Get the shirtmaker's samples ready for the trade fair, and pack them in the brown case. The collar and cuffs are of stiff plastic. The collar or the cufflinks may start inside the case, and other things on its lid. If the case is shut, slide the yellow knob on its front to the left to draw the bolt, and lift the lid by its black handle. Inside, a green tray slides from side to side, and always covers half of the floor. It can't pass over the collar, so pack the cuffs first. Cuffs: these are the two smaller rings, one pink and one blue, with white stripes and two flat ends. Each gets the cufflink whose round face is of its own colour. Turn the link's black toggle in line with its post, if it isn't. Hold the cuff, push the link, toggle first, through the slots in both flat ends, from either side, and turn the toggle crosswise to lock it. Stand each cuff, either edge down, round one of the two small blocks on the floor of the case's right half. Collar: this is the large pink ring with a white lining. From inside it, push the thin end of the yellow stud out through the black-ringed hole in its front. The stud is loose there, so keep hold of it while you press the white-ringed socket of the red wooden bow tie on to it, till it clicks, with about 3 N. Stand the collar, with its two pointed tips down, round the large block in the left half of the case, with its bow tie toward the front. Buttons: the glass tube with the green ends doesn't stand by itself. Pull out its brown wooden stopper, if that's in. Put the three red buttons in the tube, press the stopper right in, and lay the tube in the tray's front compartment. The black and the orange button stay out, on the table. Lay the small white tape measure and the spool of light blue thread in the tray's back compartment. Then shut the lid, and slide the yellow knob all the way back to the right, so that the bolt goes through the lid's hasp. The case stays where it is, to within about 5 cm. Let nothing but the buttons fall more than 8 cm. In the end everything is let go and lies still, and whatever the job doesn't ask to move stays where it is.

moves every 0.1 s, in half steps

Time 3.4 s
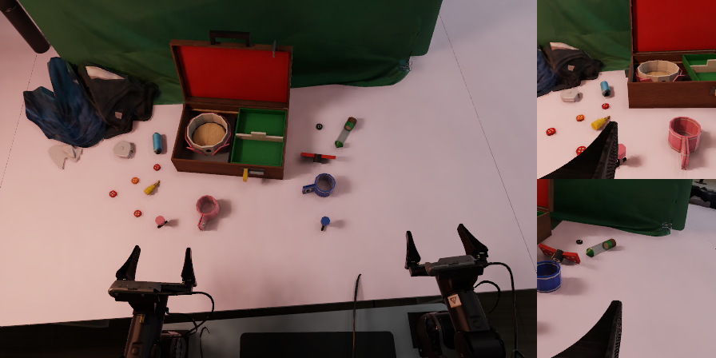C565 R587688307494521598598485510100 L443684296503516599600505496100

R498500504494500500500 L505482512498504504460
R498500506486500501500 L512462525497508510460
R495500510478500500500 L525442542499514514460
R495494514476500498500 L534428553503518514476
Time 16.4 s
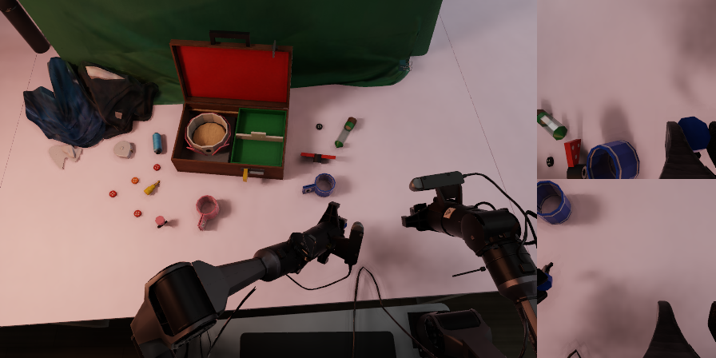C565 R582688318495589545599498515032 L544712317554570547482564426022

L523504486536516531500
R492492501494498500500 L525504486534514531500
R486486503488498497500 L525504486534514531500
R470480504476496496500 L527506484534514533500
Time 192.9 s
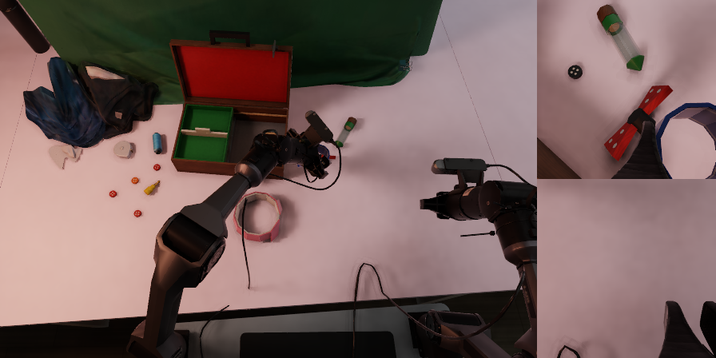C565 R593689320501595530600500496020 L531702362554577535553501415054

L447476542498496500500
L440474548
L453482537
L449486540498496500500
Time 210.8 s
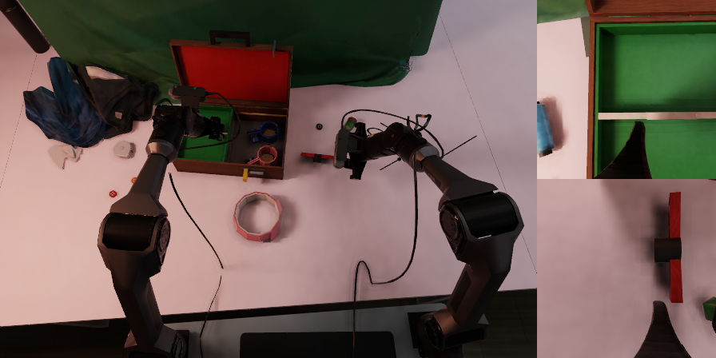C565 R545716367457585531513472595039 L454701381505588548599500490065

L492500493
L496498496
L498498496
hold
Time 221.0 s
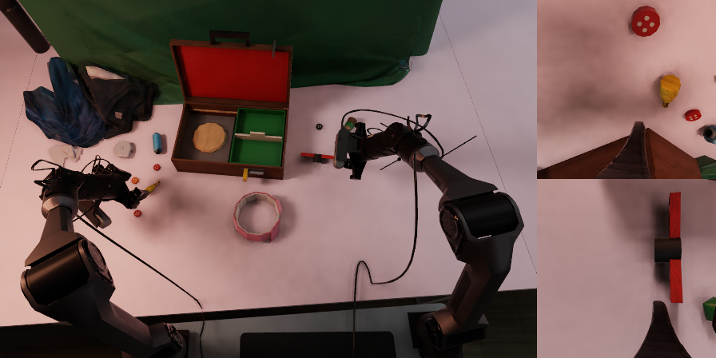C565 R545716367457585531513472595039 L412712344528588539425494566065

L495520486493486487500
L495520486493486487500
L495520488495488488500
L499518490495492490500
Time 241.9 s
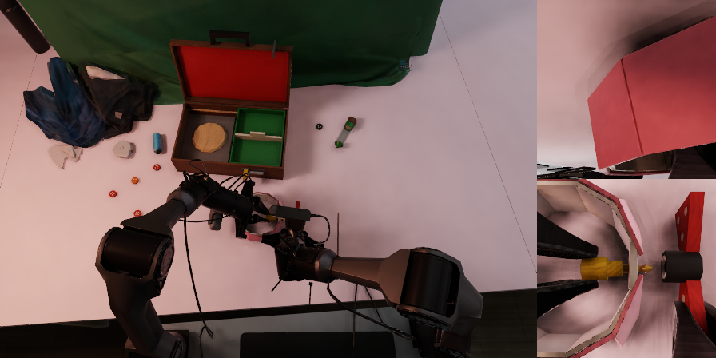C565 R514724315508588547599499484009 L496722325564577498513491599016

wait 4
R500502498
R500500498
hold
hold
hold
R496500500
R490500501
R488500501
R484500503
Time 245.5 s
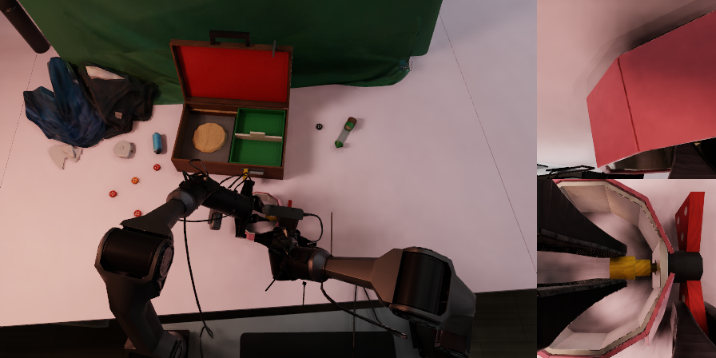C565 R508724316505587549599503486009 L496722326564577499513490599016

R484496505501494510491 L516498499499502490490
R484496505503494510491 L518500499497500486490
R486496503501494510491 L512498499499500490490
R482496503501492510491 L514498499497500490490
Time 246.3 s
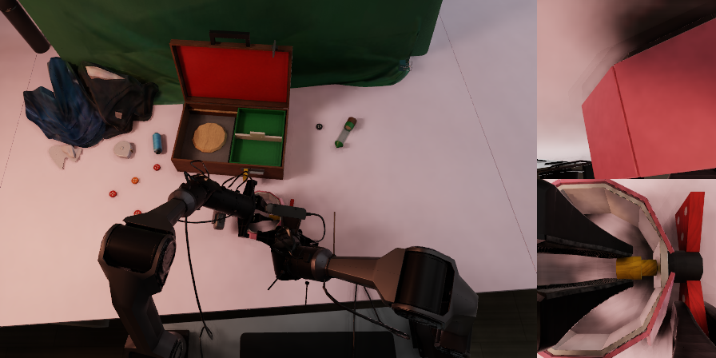C565 R510724317504587549599504485009 L499722326568573500513488598016

R472496500501490512492 L508498495494500496490
R476496498500492506492 L502496494496498502490
R480496499500494502492 L496494494497498508490
R484496497500496500492 L492494495497498512490
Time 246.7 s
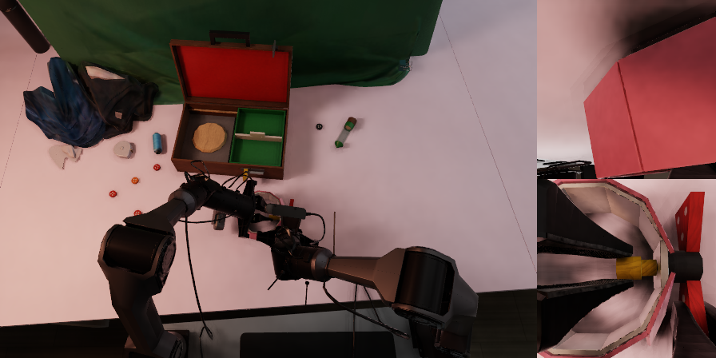C565 R510724317504587549599503485009 L499722326567574500512489599016

R486496497500498500492 L490494497499500512490
R490496499 L490494497499502508490
R496498500 L488496501
R496498502 L490496501
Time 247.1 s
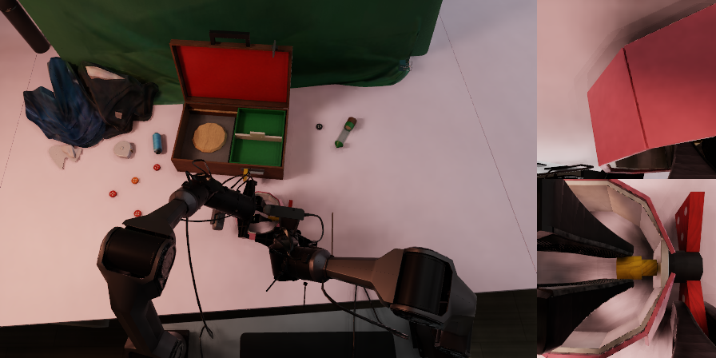C565 R509724316505587549599503486009 L498722326564577499513491599016

R496498502 L490496501
R496498502 L492496503
R496498502 L492496501
R496498502 L492496501
L492496501
L492496501
L492496501
L492496501
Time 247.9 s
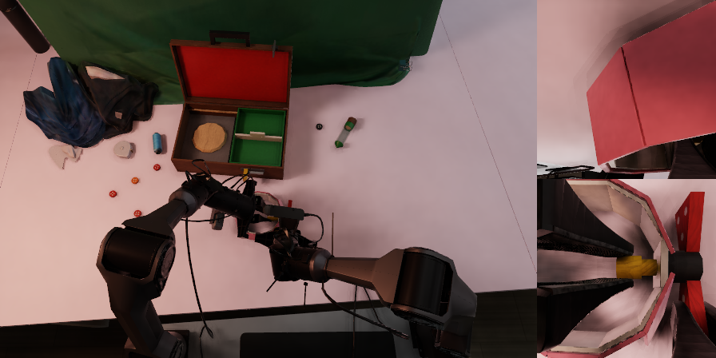C565 R509724316504587549599503486009 L497722325563577499514490599016

L494498502
hold
hold
hold
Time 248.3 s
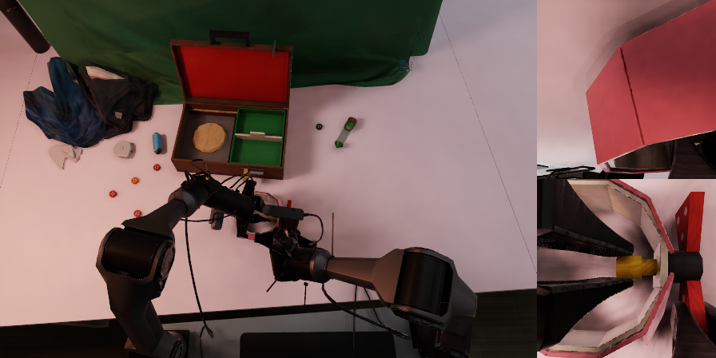C565 R508724316503587549599504487009 L497722325563578499514490599016

R502498500500500500514 L500498500500500498514
R502498500500500500506 L500498500500500498511
L500498500500500500508
hold
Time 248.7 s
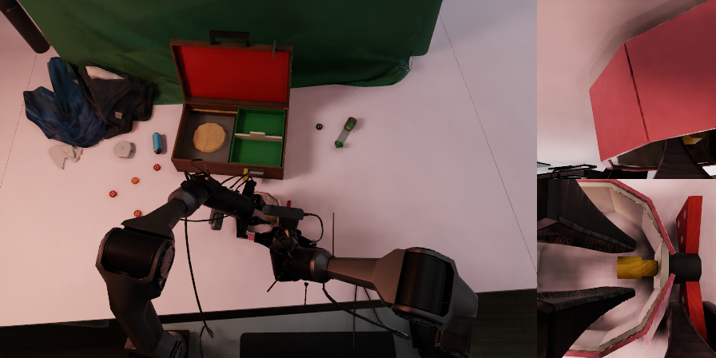C565 R508724316502587549599504487015 L497722325563577498514491599026

L500498504
L500498506
L500498506
L500498506
L502498506
R501488492 L492488505
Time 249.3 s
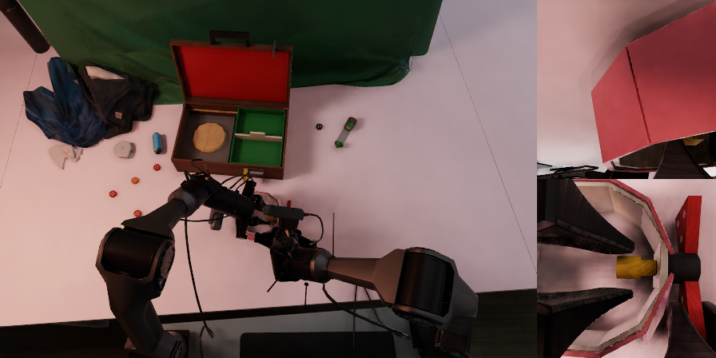C565 R508724316502587549599505487015 L497722325563578497515491598026

R499476484 L484478505
R507464486 L470460504502498502500
R511458489498502500500 L462448503504498504500
R519466511496504502500 L466452500507504515500
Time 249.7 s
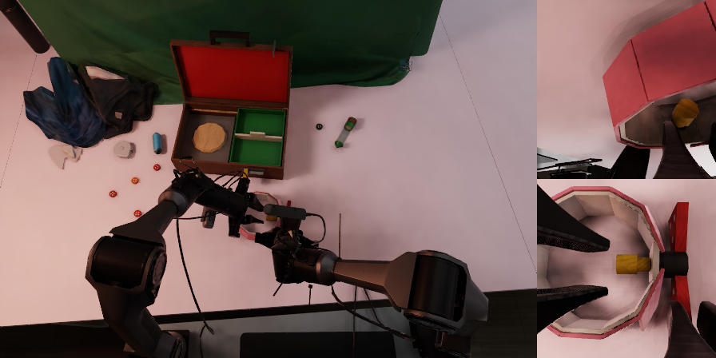C565 R509718314501587549599506487015 L492716324562579498516490598026

R524476528496506502500 L474460496510508525500
R535486549494508504500 L482472493513512535500
R542488561494510506500 L491478489513514539500
R543490569493510510500 L493484489513512537500
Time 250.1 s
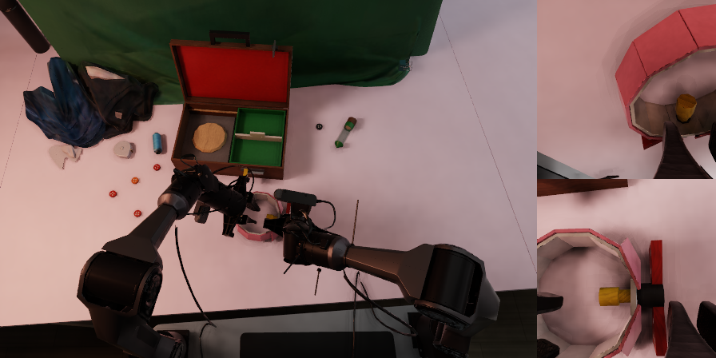C565 R515715322502588547598507482015 L489711322546589499526488596026

R543490573493508512500 L495488492514510533500
R541492571493508512500 L494488494512508527500
R541492571493506510500 L496490498512508525500
R539492573493508512500 L498490498512508525500
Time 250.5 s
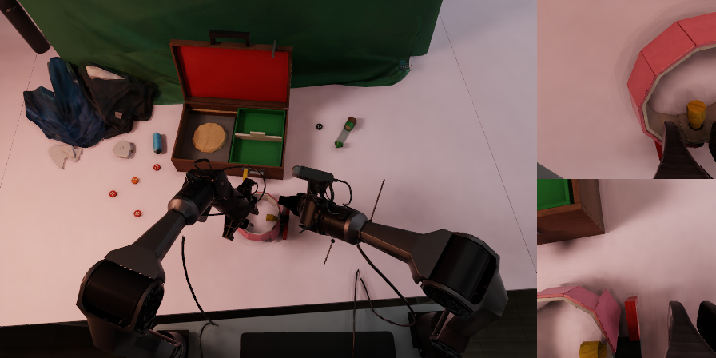C565 R523714334501590543596511476015 L487710320530596501535488593026

R536490577493508514500 L498490498512510525500
R522488560495504512500 L500492500509506517500
R522492560495504510500 L500492500509506517500
R525496566495506510500 L500492498511508519500
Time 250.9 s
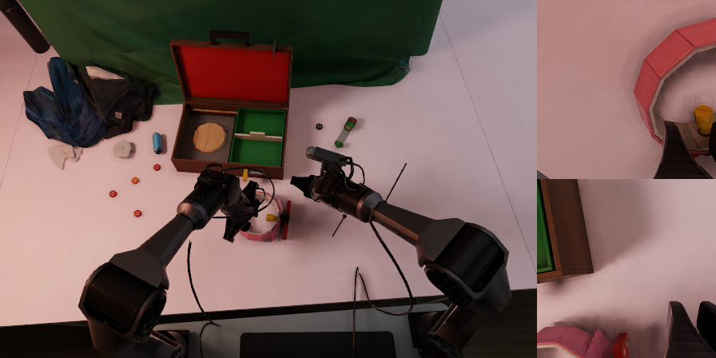C565 R529713343498592539595515471015 L487709319518598503541490591026

R534498579495508512500 L500492496512510523500
R524500560497506510500 L500492500511506517500
R524500562495506510500 L500494500509506517500
R527502568495506512500 L500494498511508519500
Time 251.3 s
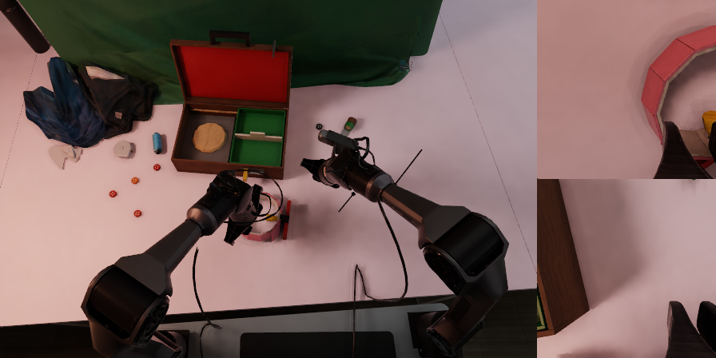C565 R534712353495593537592519466015 L486709317506600507547491588026

R536502581495508512500 L500496496512510521500
R530504560495506510500 L502496498509506515500
R530506558493506508500 L500498498509506517500
R532506562493506510500 L500500496509508519500
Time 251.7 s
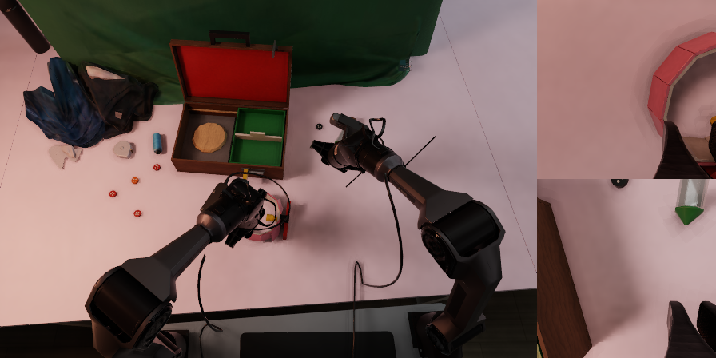C565 R540713364491593535590523462015 L485709316495599511552493585026

R541506575493508510500 L500500496510510523500
R532506556493506508500 L500502498509506517500
R530508554493506508500 L500504498509506517500
R528510554493506508500 L500508496507506517500
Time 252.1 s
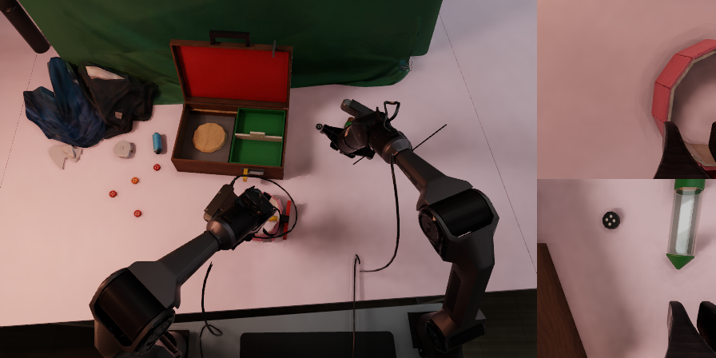C565 R545713373489594533587525458015 L485708316486597517557494582026

R530510556493506510500 L500510494507508519500
R528508550495506508500 L498512494505506516500
R523508540496504506500 L498512494503506514500
R516506533496504506500 L498512494501504512500
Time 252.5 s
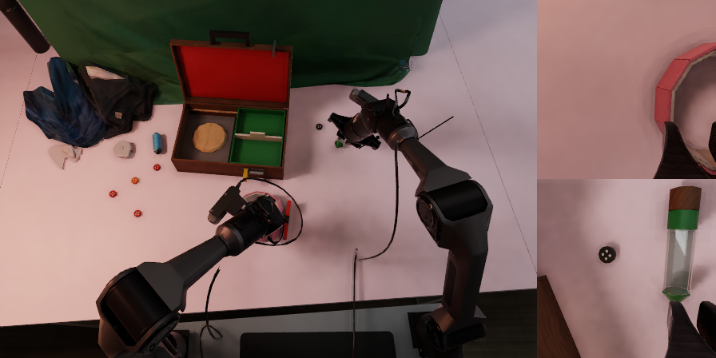C565 R550715381487594531585527454015 L485708315478595521561496579026

R514506527498502506500 L498512494501504510500
R512506523 L498512494501502508500
R510506523498502504500 L498512494501502508500
R508504523 L496514494499502508500
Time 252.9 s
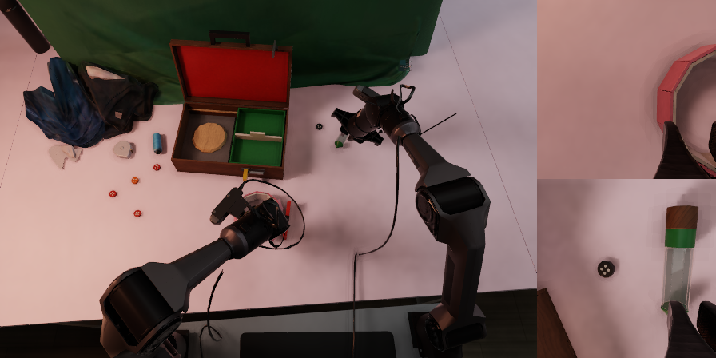C565 R552715384485594530584528453015 L485708315475594523562497578026

R509504521 L496514494499502508500
R511504519498502504500 L498514494500502506500
R507504515 L498512494
R505504510 L498512494
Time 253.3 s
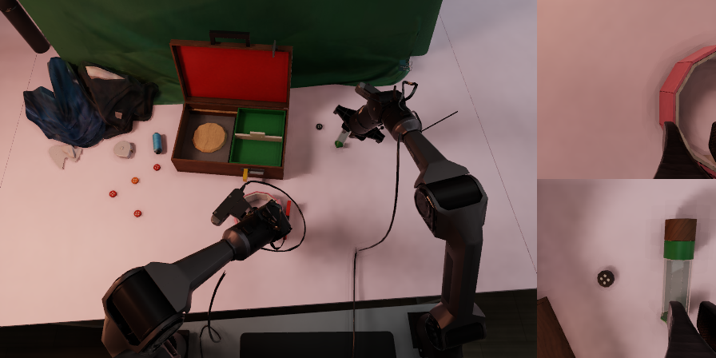C565 R553715386485594529583528452015 L484709315473593524563498578026

R501502508 L498510494
R500502506 L500510496
R502502506 L500510496
R502502506 L500510496
R502502506 L500510496
R502502506 L500510496
R502502506 L500510496
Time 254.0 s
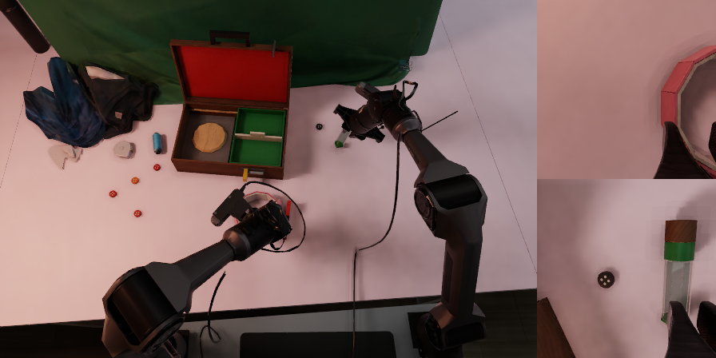C565 R553716386484594529583529452015 L484709314473593523563499578026

R500502504 L500508496
L500506498
hold
hold
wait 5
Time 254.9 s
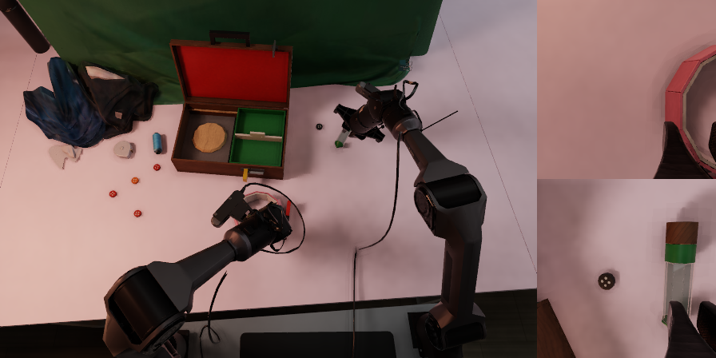C565 R553716387484594529583529451015 L484710314472593523563500578026

R500512506500500500531 L500512506
R499524510500498498531 L493524510500504500500
R497532512500498498517 L491532511
R497530512 L489532511
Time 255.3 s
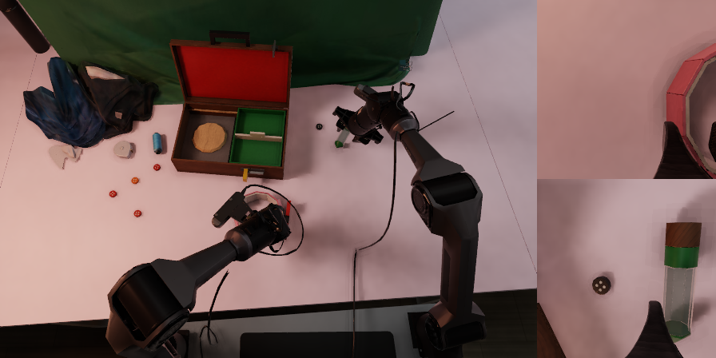C565 R553720387484595527583527451045 L483714314472593523564500577026

R495524514 L491526511
R495516514 L491520509
R495512514 L493516508
R495510514 L493514508
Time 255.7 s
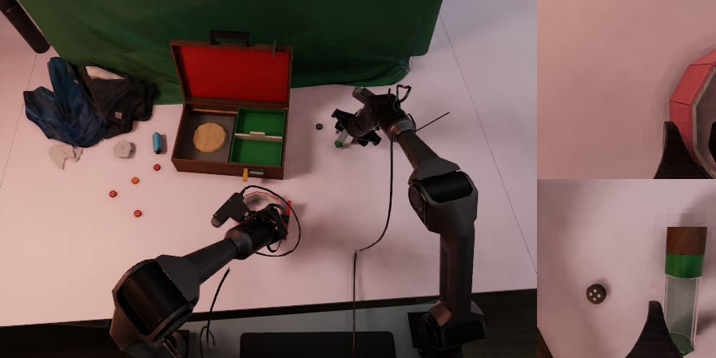C565 R553724388485595527583527451045 L483718315472593523565500576026

R493512514 L493514508
R493512512 L491516507
R493508510 L494512506
R493504508 L496506504
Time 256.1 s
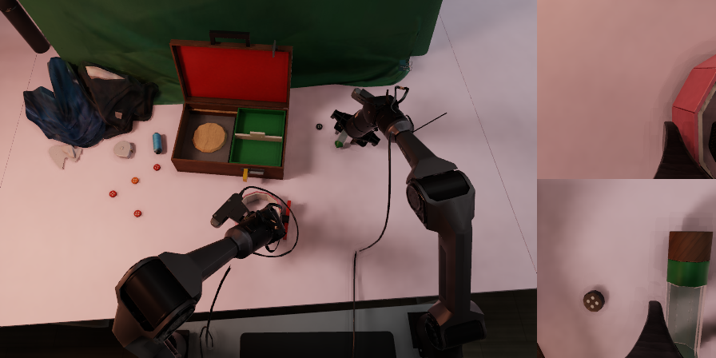C565 R553726389485595527583527451045 L482720316472593524565500576026

R493500508 L496502504
R493498508 L496500502
R493496508 L496500502
R494496506 L496500502
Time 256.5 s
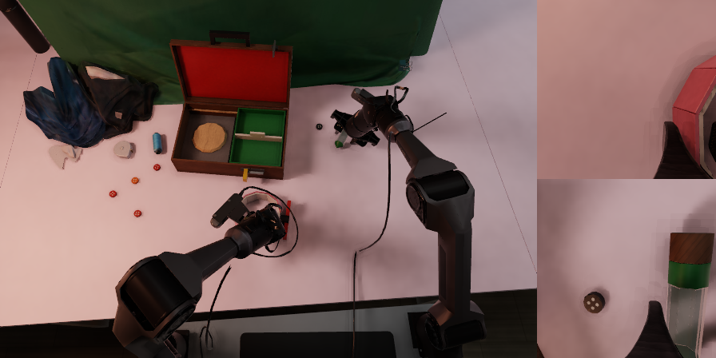C565 R553726389485595527583527451045 L482720316472593523565500576026

R494498506 L498500504
R494498504 L498498504
R494498504 L498498504
R494498506 L498498502
R494498504 L498498504
R494498504 L498498504
R494498504 L498498504
R494498504 L498498504
R494498504 L498498502
R494498504
R496498504
hold
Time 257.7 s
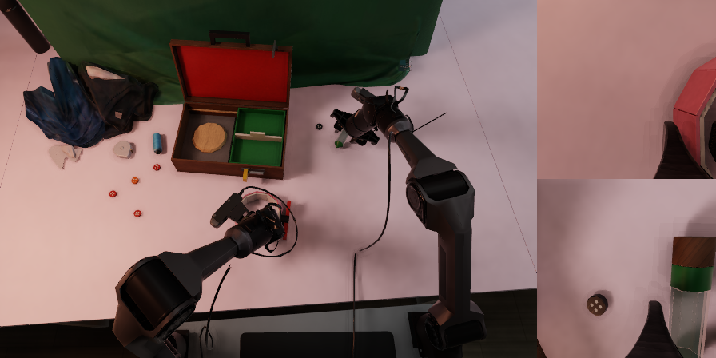C565 R553726390485595529583528452045 L481720316472593523565500576026

hold
hold
R498500500500500500492 L500498502502500500492
R498500500500500500492 L500498502502500500492
R498500500500500500485 L500500500500500500486
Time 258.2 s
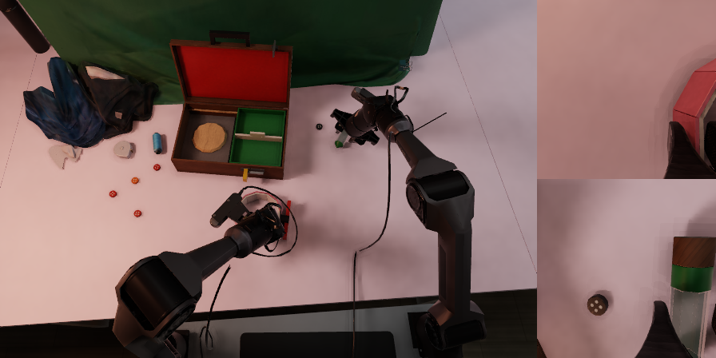C565 R553726390485595529583528452035 L481720316472593524564500577016

R498500500500500500485 L500500500500500500488
R498500500500500500485 L500500500500502500491
R500500500500500500485 L500500500500502500493
R500500500500500500492 L500500500500502500495
